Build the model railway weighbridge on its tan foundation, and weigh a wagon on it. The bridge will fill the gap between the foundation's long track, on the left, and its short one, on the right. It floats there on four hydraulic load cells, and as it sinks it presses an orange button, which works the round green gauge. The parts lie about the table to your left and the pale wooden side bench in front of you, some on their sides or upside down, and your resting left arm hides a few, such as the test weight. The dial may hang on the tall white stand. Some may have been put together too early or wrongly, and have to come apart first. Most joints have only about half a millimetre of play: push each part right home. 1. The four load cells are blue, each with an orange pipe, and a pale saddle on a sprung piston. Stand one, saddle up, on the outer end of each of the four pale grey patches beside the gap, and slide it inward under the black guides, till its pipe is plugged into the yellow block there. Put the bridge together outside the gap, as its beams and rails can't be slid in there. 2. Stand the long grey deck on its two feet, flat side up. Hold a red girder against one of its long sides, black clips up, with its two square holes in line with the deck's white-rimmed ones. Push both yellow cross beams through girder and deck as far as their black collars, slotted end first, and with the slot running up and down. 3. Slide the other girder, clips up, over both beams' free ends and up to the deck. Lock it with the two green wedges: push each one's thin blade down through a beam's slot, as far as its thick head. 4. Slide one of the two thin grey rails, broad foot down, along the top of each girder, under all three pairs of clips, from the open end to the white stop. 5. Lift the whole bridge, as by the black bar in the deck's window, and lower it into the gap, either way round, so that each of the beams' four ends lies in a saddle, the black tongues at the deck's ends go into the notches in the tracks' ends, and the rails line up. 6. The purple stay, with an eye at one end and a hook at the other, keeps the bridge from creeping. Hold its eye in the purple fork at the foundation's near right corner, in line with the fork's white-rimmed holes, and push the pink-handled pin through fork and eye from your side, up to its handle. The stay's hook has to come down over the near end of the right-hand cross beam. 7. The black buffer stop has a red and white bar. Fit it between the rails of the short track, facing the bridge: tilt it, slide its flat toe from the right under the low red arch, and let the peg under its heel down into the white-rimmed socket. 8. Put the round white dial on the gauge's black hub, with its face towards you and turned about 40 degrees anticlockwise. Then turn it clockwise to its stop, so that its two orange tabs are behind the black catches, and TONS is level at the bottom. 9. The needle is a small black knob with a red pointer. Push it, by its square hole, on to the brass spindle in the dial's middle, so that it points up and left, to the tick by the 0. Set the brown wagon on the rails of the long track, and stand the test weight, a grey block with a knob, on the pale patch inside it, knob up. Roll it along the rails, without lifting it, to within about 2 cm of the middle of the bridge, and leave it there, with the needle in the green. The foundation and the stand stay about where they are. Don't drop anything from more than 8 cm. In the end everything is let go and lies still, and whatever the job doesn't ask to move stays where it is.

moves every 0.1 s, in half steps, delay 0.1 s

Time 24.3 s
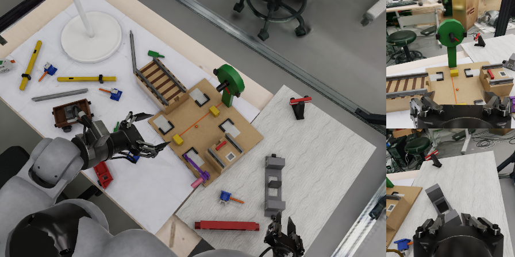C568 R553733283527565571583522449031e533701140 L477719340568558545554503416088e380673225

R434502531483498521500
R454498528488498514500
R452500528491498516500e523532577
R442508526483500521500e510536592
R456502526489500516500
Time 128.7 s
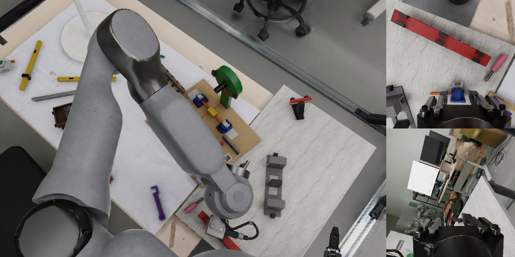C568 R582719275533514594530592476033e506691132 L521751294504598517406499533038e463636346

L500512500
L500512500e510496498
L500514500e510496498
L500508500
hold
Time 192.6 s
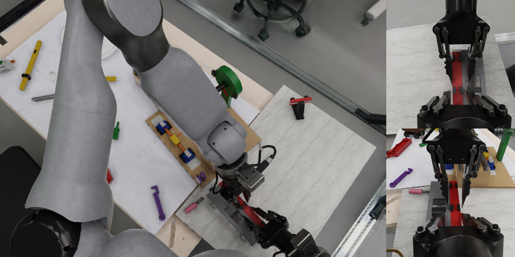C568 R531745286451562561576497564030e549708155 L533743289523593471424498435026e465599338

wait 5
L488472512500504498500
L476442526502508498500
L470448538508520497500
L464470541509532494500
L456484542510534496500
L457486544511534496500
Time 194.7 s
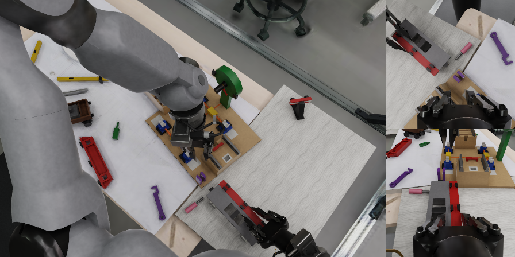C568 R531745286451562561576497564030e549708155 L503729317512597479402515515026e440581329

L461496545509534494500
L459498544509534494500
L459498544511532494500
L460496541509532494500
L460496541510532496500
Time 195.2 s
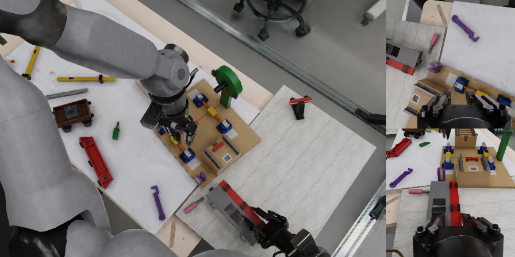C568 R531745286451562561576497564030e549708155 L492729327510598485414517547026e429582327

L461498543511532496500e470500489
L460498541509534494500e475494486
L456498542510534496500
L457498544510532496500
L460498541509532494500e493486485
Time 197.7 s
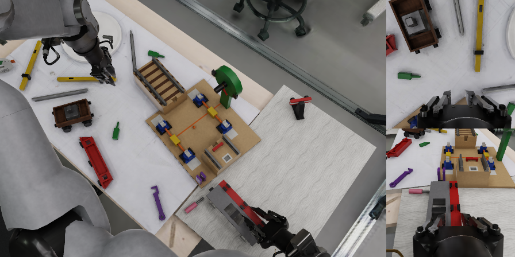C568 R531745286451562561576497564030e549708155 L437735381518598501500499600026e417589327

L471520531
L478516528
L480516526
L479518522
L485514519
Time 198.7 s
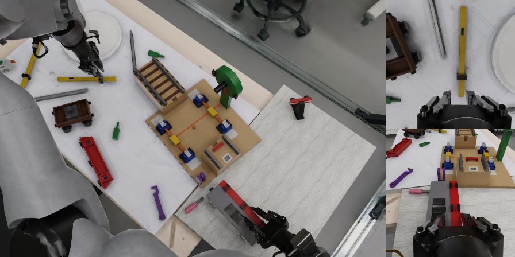C568 R531745286451562561576497564030e549708155 L426743391518598501500499600026e416601333

L495504509
L495506509
L499504506
hold
hold
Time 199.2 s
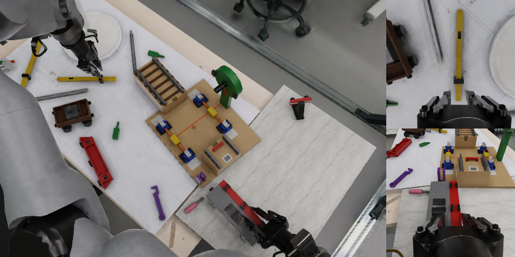C568 R531745286451562561576497564030e549708155 L424745393518598501500499600026e416603334

hold
hold
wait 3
L504516501502502500500
L509528505
L506526501
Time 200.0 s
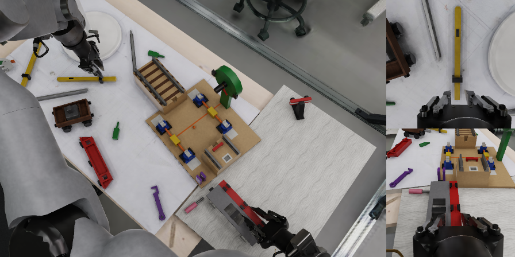C568 R531745286451562561576497564030e549708155 L425746393518598502500498600026e416604335

L504520501500502500500
L504518501
L502518502
L502512502
L502510502
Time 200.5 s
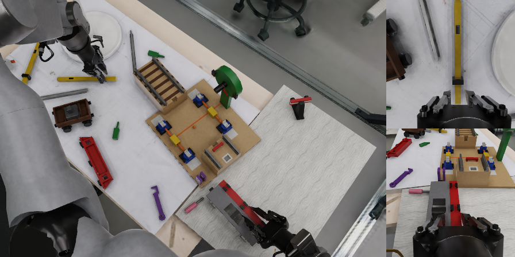C568 R531745286451562561576497564030e549708155 L427751393518598501502499600026e417608336

L502510502
L502512500
L502512500
L500508500
L500504502
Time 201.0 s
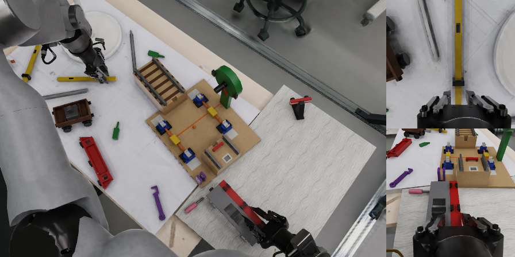C568 R531745286451562561576497564030e549708155 L427754393518598501502499600026e418609337

hold
L500500502500500500474
L500500502500500500474
L500500500500500500485
L500500500500500500490
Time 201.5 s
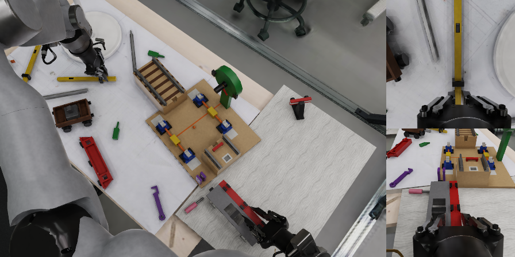C568 R531745286451562561576497564030e549708155 L427754393518598501501498600012e418609337

L500500500500500500490
L500500500500500500490
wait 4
L502468498
L502438498
L517426479500496502490
L532428452500492502490
L542444438500492500490
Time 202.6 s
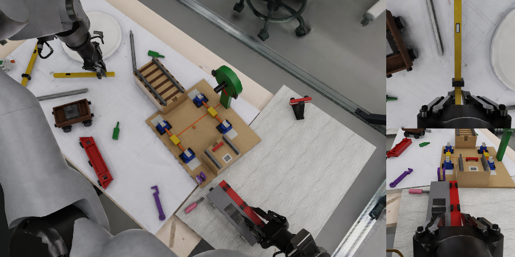C568 R531745286451562561576497564030e549708155 L429743390517598502499498600012e417600333

L538462439500492498490e518434473
L536470435498492500490e524442476
L519480454
L525482457498494500490
L530480450498490500490
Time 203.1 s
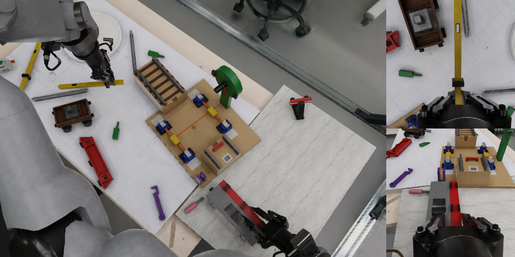C568 R531745286451562561576497564030e549708155 L438734377518598503492498600012e420585326

L539474441498492500490
L525482459
L527486459500494500490e522470484
L534486450500490502490e525466480
L540484436498490502490
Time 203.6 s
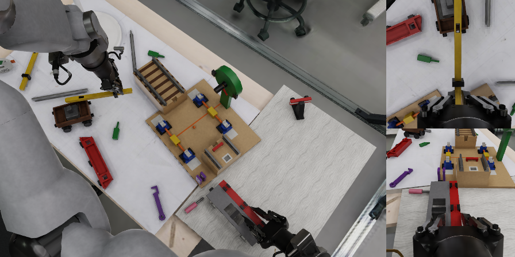C568 R531745286451562561576497564030e549708155 L447729367517598504484498599012e423577321

L529488456498494500490
L534490460500494500490
L541490454500490500490
L551488441498492500490
L534492460e522482488
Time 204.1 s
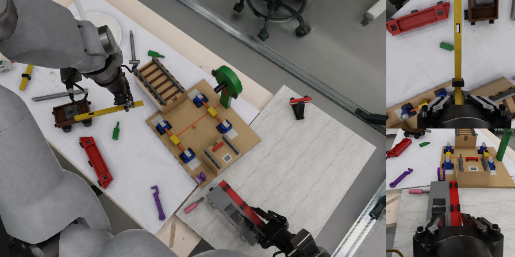C568 R531745286451562561576497564030e549708155 L456727355516599506476499597012e426571316

L538494461500494500490e525484492
L545496456500488500490
L553496442498490500490
L536496461
L538496463498494500490
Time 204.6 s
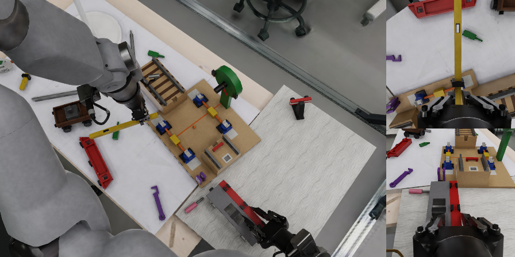C568 R531745286451562561576497564030e549708155 L467725344516599507467499595012e430567314

L550498461500488500490
L560498449498490500490e535492502
L538500461e533492501
L537500469500494502490
L551500467500488502490
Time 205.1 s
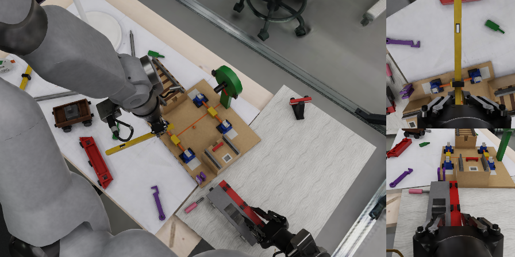C568 R531745286451562561576497564030e549708155 L479725336515599508458499591012e435566314

L563500455498490500490
L543500468
L544500472498494500490
L558502474500488502490
L568502470500490502490
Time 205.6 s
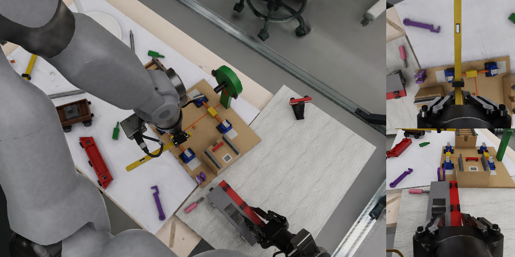C568 R531745286451562561576497564030e549708155 L492724328513599509448499586012e443567316

L547500478500494500490
L550500485500494500490
L562502485500490500490
L575502485500490500490
L551502489500494500490
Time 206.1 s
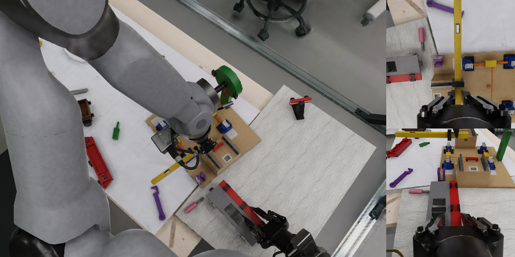C568 R531745286451562561576497564030e549708155 L507725323511599510440499580012e456568318

L552502495502496500490
L562506497500494500490
L577506497500494500490
L553504499
L553508503e518528521
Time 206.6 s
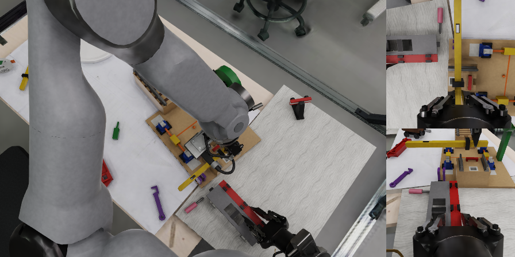C568 R531745286451562561576497564030e549708155 L522726322511599511435498576012e468571319

L560512508500498500490e520538531
L574514506
L552510505
L548516510e520536523
L557524515e523550530
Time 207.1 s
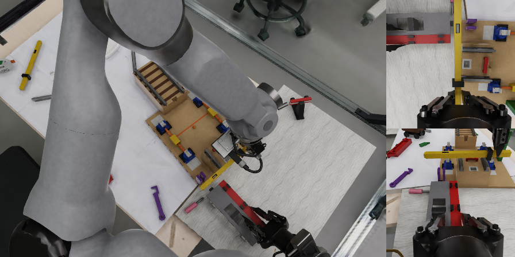C568 R531745286451562561576497564030e549708155 L535729324510599512434498575012e475578323

L569528515
L549518512
L543522515e516544522
L550532520e519558529
L556534519
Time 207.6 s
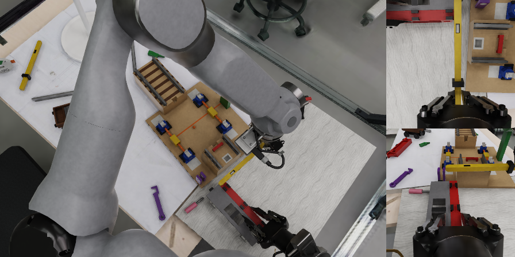C568 R531745286451562561576497564030e549708155 L548735328510599512434498575012e481589328

L543524515
L526528508e507544519
L512532500e496548525
L505532495
L508524497
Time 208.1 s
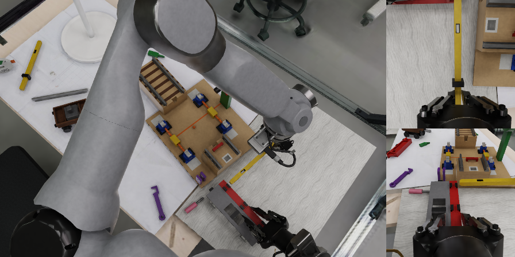C568 R531745286451562561576497564030e549708155 L555743330510599511434498575012e485601333

L506520501
L506516499e491532518
L504514499e485534521
L503512495
L504512497
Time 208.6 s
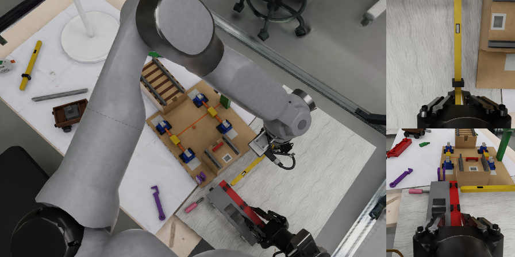C568 R531745286451562561576497564030e549708155 L556747330510599511434498575012e484607335

L504512501
L504508499e492522512
L502504500e488518510
hold
hold
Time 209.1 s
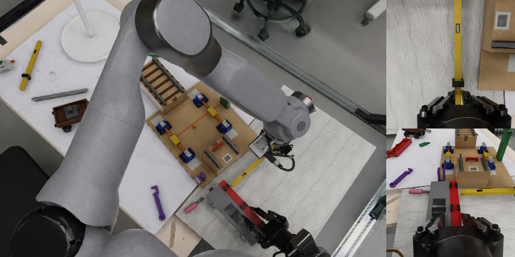C568 R531745286451562561576497564030e549708155 L557749329510599511434498575012e484610337

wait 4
R500500500500500500507 L495504497498498502507
L493508493
L488506490
L485502486
L484500487e482510511
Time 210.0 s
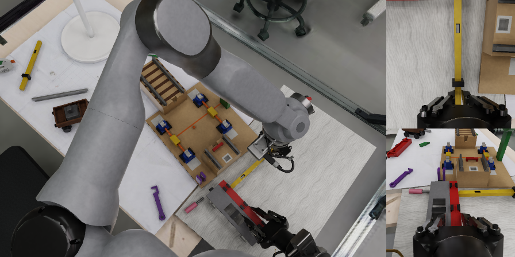C568 R531745286451562561576497564030e549708155 L555750328510599511433499575012e483611337

L484500487e480512512
L483502481
L483502481
L490500491
L491498493
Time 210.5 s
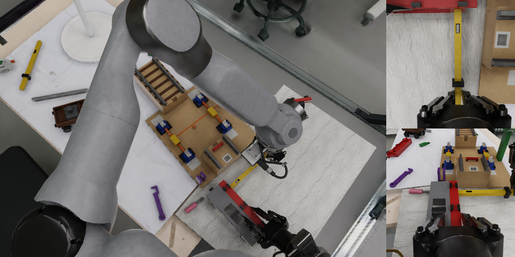C568 R531745286451562561576497564030e549708155 L551750325509599510433498575012e480612339

L491498493
L488500492
L488500492
L486502490
L486502490e491508506
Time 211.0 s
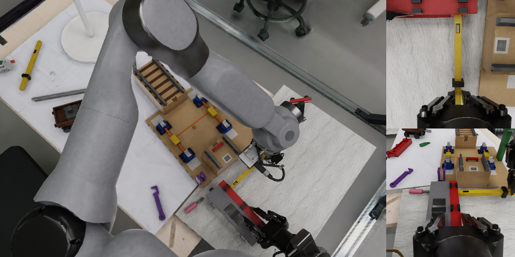C568 R531745285451562561576497565030e549708155 L550750323510599511433499575012e479612339

L489500494e491508506
L495502493
hold
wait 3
L497500496500498502500
L490500491
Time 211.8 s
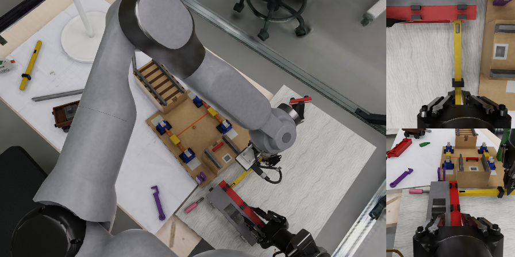C568 R531745285451562561576497565030e549708155 L548750322509599511433498574012e477612340

L485500484
L481498483
L481498485500500500500
L484498487
L486500488
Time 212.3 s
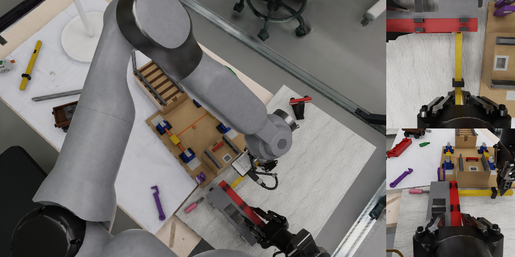C568 R531745286451562561576497564030e549708155 L545750319509599511433498574012e476612340

L488500492
L491500493
L491500493
L488500492
L488500490
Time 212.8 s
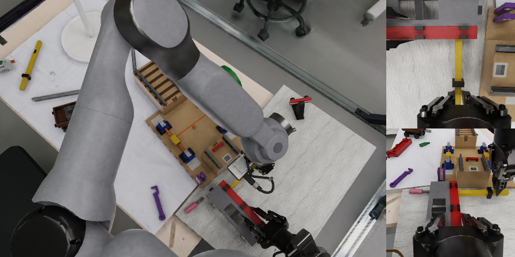C568 R531745286451562561576497564030e549708155 L543750317509599511433498574012e475612340

L488500492500502500500
L493500495
L495500497
hold
hold
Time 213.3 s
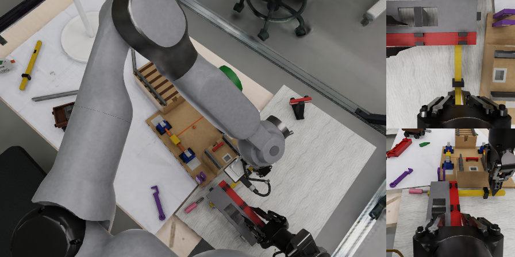C568 R531745286451562561576497564030e550708155 L541750315509599511434498575012e475611340

L498498500
L496498499502498498500
L491498493
L485500486
L484500487
L484500487
L490500491
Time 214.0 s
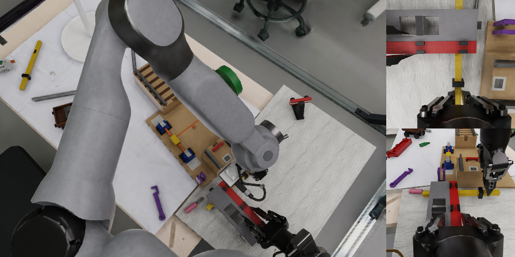C568 R531745286451562561576497564030e550708155 L538750313510599512433498574012e473611341

L491500493
L490498491
L488500492
L495500497
L495500495
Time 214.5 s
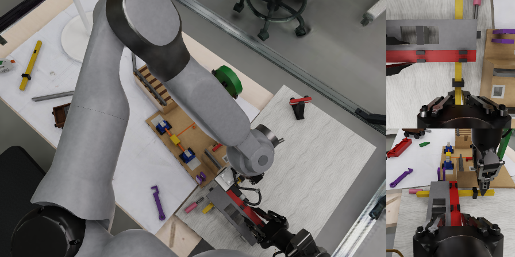C568 R531745286451562561576497564030e550708155 L536750311510599512433498574012e473611341

L493498495
L490500491
L493500493
L495500497
hold
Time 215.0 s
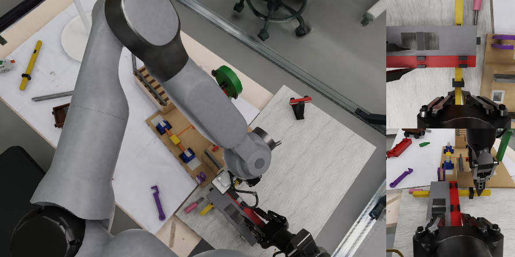C568 R531745286451562561576497564030e550708155 L534750309510599512433498574012e472611341

hold
hold
hold
R500500500500500500490 L500500500500500500490
L498500498
L490500491
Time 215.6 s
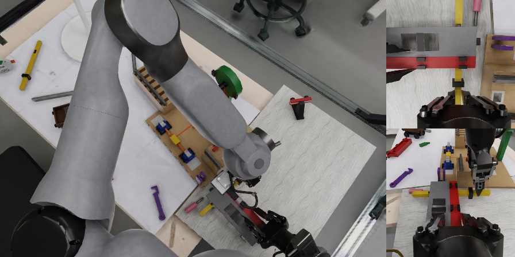C568 R531745286451562561576497564030e550708155 L534749309510599512433498574012e472611341

L483500485
L488500488
L488500490
L488500490
L488500488
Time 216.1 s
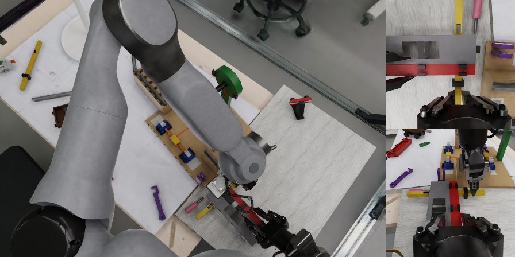C568 R531745286451562561576497564030e550708155 L531749307510599512433498574012e471611341

L493500493
L493500495
L493500493
L490500491
L490500491
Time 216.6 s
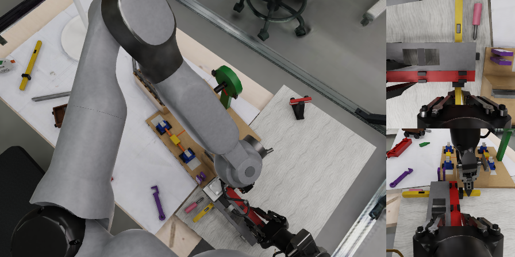C568 R531745286451562561576497564030e550708155 L529749305510599512433498574012e471611341

L493500495
L495500497
L497500496
L497500496
L497500496
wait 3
L498502498500502500514
L500502498500502500510
L500500500500500500507
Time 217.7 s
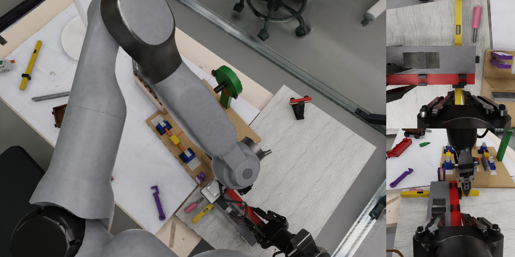C568 R531745286451562561576497564030e550708155 L528749304510599512433498575016e470610341

L503500504
L503500504
L503500504
L500474502
L496450499
L499428494
L499420494
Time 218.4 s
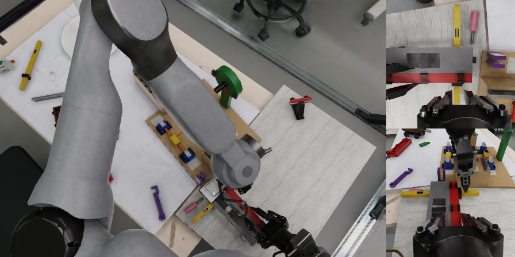C568 R531745286451562561576497564030e550708155 L527743304510599512433498574021e467606341

L504412497500502500508
L504408499500502500508
L506404501502500498506
L504404501e452434470
L506442499e474456478
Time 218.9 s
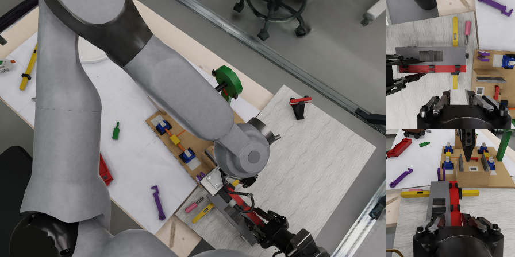C568 R531745286451562561576497564030e550708155 L526721303509599511433497574028e457594337

L507478503
hold
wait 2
L493502505498498502500e494500501
L478508524499486506500e492498499
L456518554500468512500e491494497
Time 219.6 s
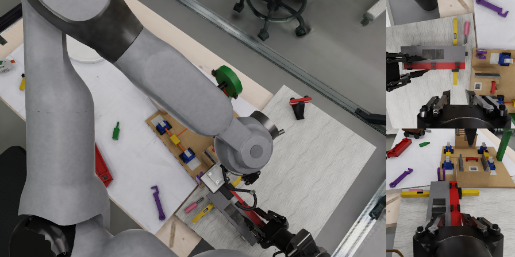C568 R531745286451562561576497564030e550708155 L526717304508599511432497573028e454589335

L432526578501452520500e489492496
L409528595502438526500e489492496
L387526600503428530500e485488494
L367520602503420532500e483486493
L354510594504412534500e480486491
